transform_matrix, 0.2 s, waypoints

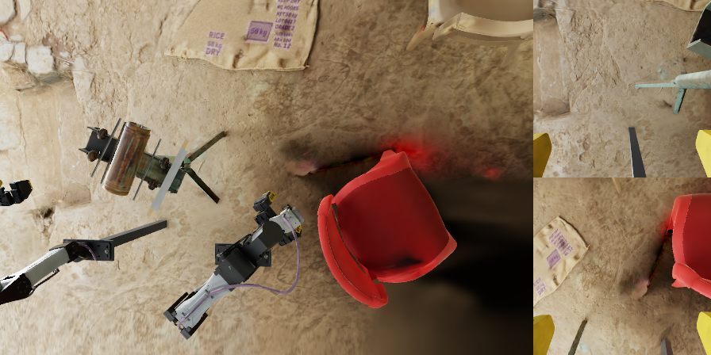R 199 -487 962, 51 -39 -77, -77 -61 -20, 94. L 275 360 993, 43 1 -90, 2 -100 0, 94. Camera 319 -582 2003, -3 14 -99, 0 -99 -14
right matrix: 0.389 -0.768 0.509 0.199 -0.693 -0.608 -0.388 -0.487 0.607 -0.202 -0.769 0.962; gripper: 0.094
left matrix: 0.903 0.024 0.430 0.275 0.022 -1.000 0.009 0.360 0.430 0.001 -0.903 0.993; gripper: 0.094

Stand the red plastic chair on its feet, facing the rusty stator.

right matrix: 0.153 -0.850 0.504 0.183 -0.748 -0.432 -0.503 -0.516 0.646 -0.300 -0.702 0.959
